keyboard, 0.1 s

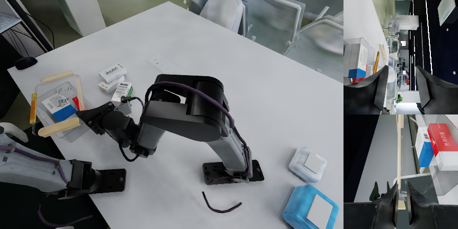R -289 431 263, -78 3 63, 3 100 0, 14. L -529 348 181, -37 1 93, -2 -100 0, 50. Camera 552, 2 85 53, 100 -3 0

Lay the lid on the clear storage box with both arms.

R> f3 x14
